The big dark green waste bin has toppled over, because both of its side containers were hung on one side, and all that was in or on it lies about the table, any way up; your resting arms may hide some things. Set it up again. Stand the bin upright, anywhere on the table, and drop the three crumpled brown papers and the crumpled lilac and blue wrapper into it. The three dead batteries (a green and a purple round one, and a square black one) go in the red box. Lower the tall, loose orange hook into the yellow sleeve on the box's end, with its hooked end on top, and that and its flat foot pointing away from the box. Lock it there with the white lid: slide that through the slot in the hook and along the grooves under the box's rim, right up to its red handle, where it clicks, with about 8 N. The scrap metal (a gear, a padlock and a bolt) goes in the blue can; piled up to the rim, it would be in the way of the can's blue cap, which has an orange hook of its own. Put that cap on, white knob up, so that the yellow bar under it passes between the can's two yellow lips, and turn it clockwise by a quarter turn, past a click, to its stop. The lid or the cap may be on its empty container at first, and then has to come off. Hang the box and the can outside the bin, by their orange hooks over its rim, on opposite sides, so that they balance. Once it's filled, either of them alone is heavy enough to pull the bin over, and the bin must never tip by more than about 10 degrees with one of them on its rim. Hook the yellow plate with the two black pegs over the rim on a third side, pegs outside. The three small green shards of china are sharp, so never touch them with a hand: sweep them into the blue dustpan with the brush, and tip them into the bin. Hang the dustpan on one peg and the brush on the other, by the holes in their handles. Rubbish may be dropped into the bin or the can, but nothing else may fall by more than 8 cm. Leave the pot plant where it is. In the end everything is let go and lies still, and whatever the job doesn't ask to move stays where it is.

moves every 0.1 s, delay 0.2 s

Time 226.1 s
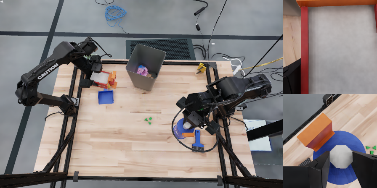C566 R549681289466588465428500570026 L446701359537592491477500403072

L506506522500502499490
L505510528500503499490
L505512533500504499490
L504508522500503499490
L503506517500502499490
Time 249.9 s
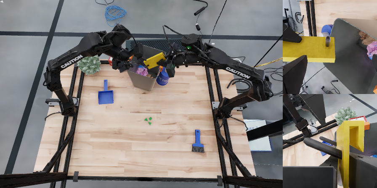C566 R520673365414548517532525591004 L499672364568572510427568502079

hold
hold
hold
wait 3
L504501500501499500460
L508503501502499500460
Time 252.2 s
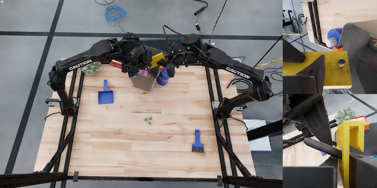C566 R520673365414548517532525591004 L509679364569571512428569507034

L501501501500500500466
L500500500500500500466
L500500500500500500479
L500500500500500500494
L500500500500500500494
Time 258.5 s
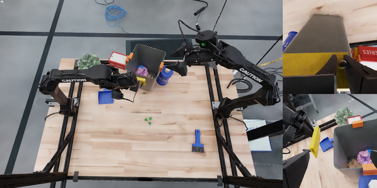C566 R532667363414548517532526591079 L481695352524584549406508532007

L512504514
L510502510
L508501509
L507501506501501500494
L505501505
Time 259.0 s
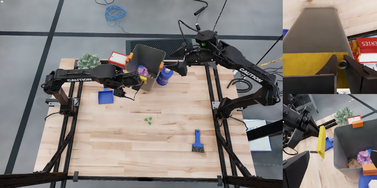C566 R532667363414548517532526591079 L484697358520582553406501534007

L504501504
L503502505
L504501504
L504501504
L503501504
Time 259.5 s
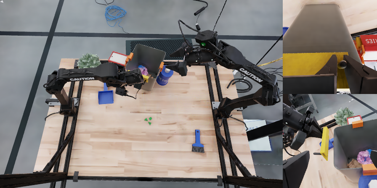C566 R532667363414548517532526591079 L486697360521582554406501535007

L502501502
hold
hold
hold
hold
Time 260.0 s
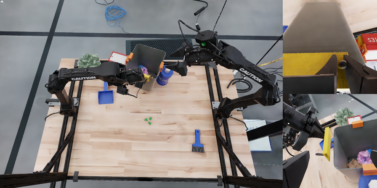C566 R532667363414548517532526591079 L487698361521582554406501535007

hold
hold
L502502504501500500494
L504505512502500501494
L505506514
L503504508
L500502502
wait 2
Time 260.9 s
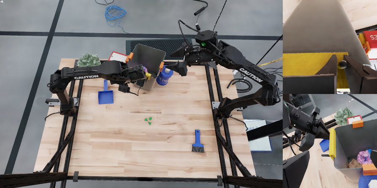C566 R532667363414548517532526591079 L489699365520581555406499535007

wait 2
L499501500502500499494
L499502501503500498494
L499504501502500498494
L499505501
L500504501
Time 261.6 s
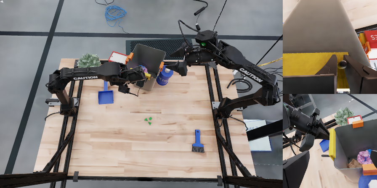C566 R532667363414548517532526591079 L488700365521580557407500536007

L500503501501500499494
L499503501
L500504501
L500505501
L500505501
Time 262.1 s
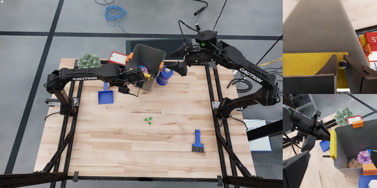C566 R532667363414548517532526591079 L488702365522579557406501535007

L499504500
L499503501
L500504501
L500505501
L500505501
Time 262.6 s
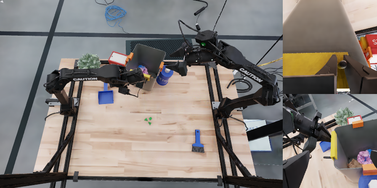C566 R532667363414548517532526591079 L488704365522579557406501535007

L500504501
hold
hold
hold
hold
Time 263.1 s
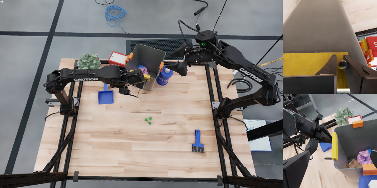C566 R532667363414548517532526591079 L488706366522579557406501535007

L500500500500500500515
L500500500500500500515
L500499500500500500513
hold
hold
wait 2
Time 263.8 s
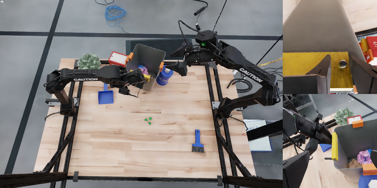C566 R532667363414548517532526591079 L488706366522579557406501535021

L498488497
L497476493
L497469491500500500540
L495470491500500500540
L498482495500500500540
L499495499500500500528
L500501500500500500516
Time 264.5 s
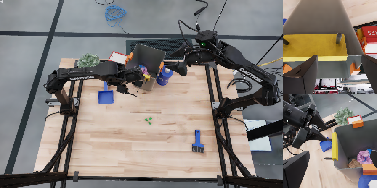C566 R532667363414548517532526591079 L487694362523579558407501536058

L500501500500500500506
hold
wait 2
L485503503497497501500
L471506506495495502500
L464507508494494502500
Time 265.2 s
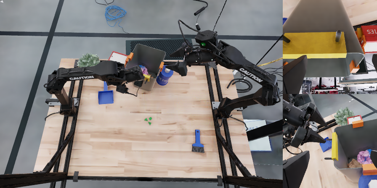C566 R532667363414548517532526591079 L486694363522579557406501535079

L478505505496497501500
L478505503496496501500
L471508502495495501500
L464509504494494501500
L478506502496496501500
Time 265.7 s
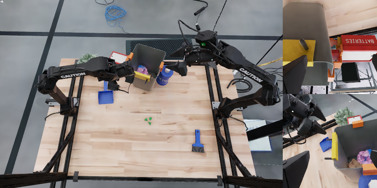C566 R532667363414548517532526591079 L472696366515584552404500527079

L478507500496496501500
L471510498495495501500
L464512499494493501500
L478507499496496501500
L479509497495496501500
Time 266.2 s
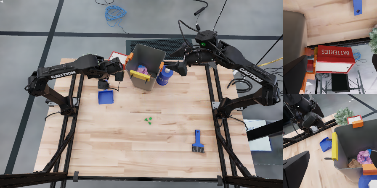C566 R532667363414548517532526591079 L457700366509588546402500518079

L473512495494494500500
L466515494493492500500
L479509496496496500500
L480511495496496500500
L476516492495494500500
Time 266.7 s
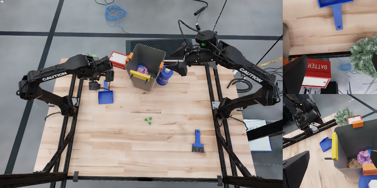C566 R532667363414548517532526591079 L444705365503592538400500508079

L470520491493492500500
L482512494495495500500
L492519501496496500500
L498530505496495500500
L498535506495494500500
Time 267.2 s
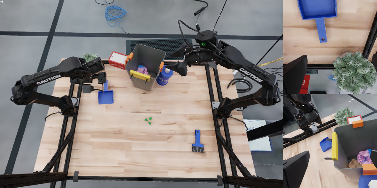C566 R532667363414548517532526591079 L433712362500595531400500498079

L507530511497497500500
L514528515
L517526516
L511517511
L509514509
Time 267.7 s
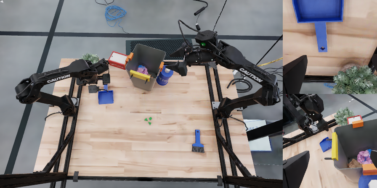C566 R532667363414548517532526591079 L436727367498597526400500493079

L508515508
L507515508
L506512506
L504509505
L503507504
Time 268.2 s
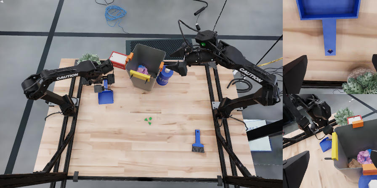C566 R532667363414548517532526591079 L440735371498597526400499493079

L503506503
L503505503
L503504503
L502504502
L502504502
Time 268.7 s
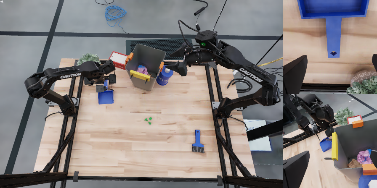C566 R532667363414548517532526591079 L441738373497597526400499493079

L502504502
L502502501
hold
hold
hold
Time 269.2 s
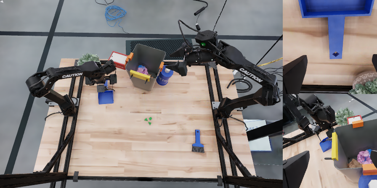C566 R532667363414548517532526591079 L442740374498597526400499493079

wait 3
L501512504500499499471
L501522509500499499471
L501526509500500499481
L501523507
L500519505
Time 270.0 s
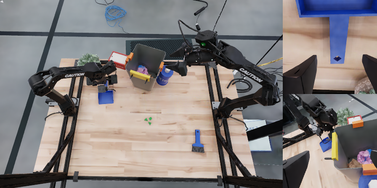C566 R532667363414548517532526591079 L442745376498597526400500492053

L500515504
L500510503
L500508502
L500505502
L500504501
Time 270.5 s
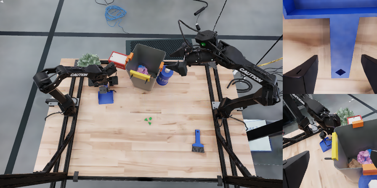C566 R532667363414548517532526591079 L442753378499597526400501493052

L500502500500499500460
L500501500500500500460
L501499500500500500461
L500500500500500500477
L501500500500500500477
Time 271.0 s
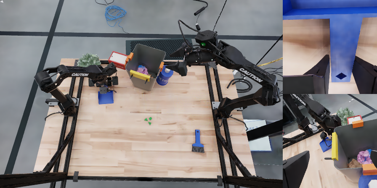C566 R532667363414548517532526591079 L442755378499597526400501492024

L500500500500500500477
L500482500
L499465499
L499455499
L498456499
L499456500
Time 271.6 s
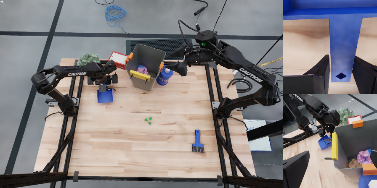C566 R532667363414548517532526591079 L442746378499597526400500492024

L499456499
L500473499
L500491500
hold
hold
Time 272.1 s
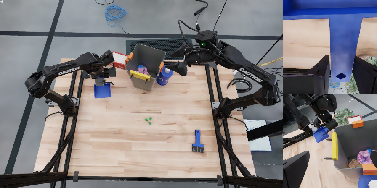C566 R532667363414548517532526591079 L442728378499597526400501492024

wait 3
L502498485498494500490
L502497470497487499490
L502496473498488499490
L498496473498488500490
L498496468498486500490
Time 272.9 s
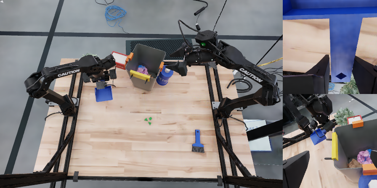C566 R532667363414548517532526591079 L443728371497597523402501482024

L498497474499488499490
L498496476499487500490
L497495472500485500490
L502496470500481500490
L509499474500481500490
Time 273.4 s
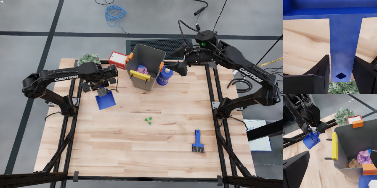C566 R532667363414548517532526591079 L442726358492597522407500462024

L522504480500482500490
L529507484500483500490
L522505491500488500490
L523508494500491500490
L528512495500491500490
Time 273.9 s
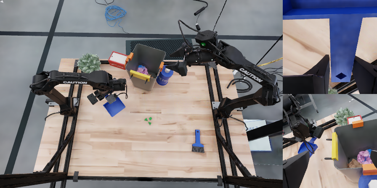C566 R532667363414548517532526591079 L449727347484597520424501435024

L532514494500490499490
L531517495500490499490
L529519494499491500490
L527518494499492500490
L517511496500495500490
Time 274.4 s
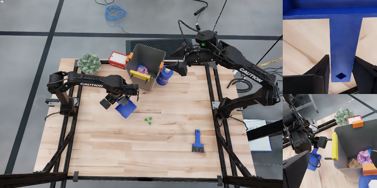C566 R532667363414548517532526591079 L462734345481597518435501424024

L513510497500496500490
L512511496500496500490
L512511496500496500490
L510509497500496500490
L508507498
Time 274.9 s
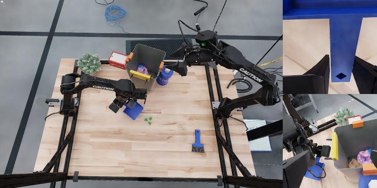C566 R532667363414548517532526591079 L470741342479596516441501419024

L506506498500498500490
L505505498
L505503499500498500490
L504503499
L504503498
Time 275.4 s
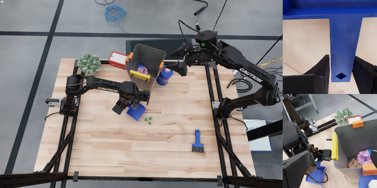C566 R532667363414548517532526591079 L474744341478596515445501417024

L504504499500499499490
L504502499
L502501499
hold
hold
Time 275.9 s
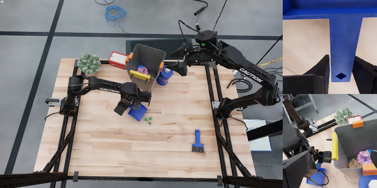C566 R532667363414548517532526591079 L475746341479597515446501416024

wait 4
L500507500501499500490
L500512500
L500513501
L500510501
L500509501
L500507500
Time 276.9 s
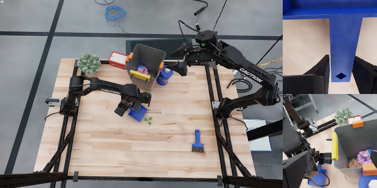C566 R532667363414548517532526591079 L475750340479597515447501415024

L500506501
L500505500
L500506500
L499505500
L500504500
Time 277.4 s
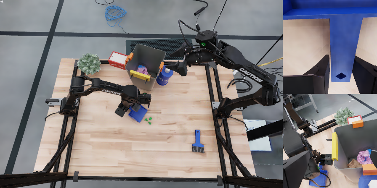C566 R532667362414548517532526591079 L475753340479597515447501415024

L500503500
L500502500
hold
hold
hold
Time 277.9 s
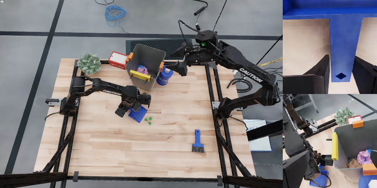C566 R532667363414548517532526591079 L475754340478597515447501415024

L500501500500500501521
L500501501500499500521
L499500500500500500519
hold
hold
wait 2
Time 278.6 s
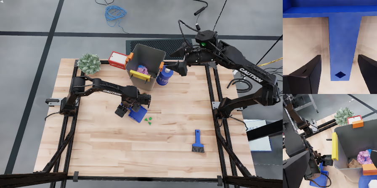C566 R532667362414548517532526591079 L475754340478596515447501415043

L502499500499500492500
L503499500498500484500
L503498499498501480500
L503498499498502479500
L503498499498503480500
L503498499498503480500
L502498499497503481500
